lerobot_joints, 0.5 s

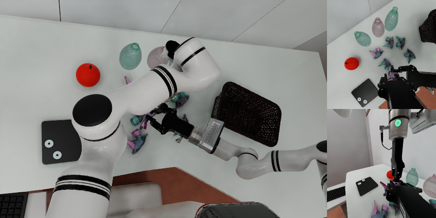R joints 34 83 -3 86 80 43 156, 333 -28 152, 55 78 -30, 82 -57 -1, 31. L joints -89 -113 -67 -47 -61 94 158, 349 -8 172, 0 0 -100, -57 -82 0, 33. Camera 158 207 861, 24 -35 -91, -10 -94 34
{"right_j1.pos": 34.1, "right_j2.pos": 82.9, "right_j3.pos": -2.6, "right_j4.pos": 85.8, "right_j5.pos": 80.4, "right_j6.pos": 43.0, "right_j7.pos": 156.2, "right_grip.pos": 50, "left_j1.pos": -88.8, "left_j2.pos": -113.0, "left_j3.pos": -67.2, "left_j4.pos": -46.5, "left_j5.pos": -60.6, "left_j6.pos": 93.9, "left_j7.pos": 157.8, "left_grip.pos": 53}

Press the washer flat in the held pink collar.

{"right_j1.pos": 34.1, "right_j2.pos": 82.9, "right_j3.pos": -2.7, "right_j4.pos": 85.6, "right_j5.pos": 80.3, "right_j6.pos": 43.1, "right_j7.pos": 156.5, "right_grip.pos": 0, "left_j1.pos": -88.5, "left_j2.pos": -113.2, "left_j3.pos": -63.2, "left_j4.pos": -45.2, "left_j5.pos": -63.4, "left_j6.pos": 90.8, "left_j7.pos": 158.0, "left_grip.pos": 52}
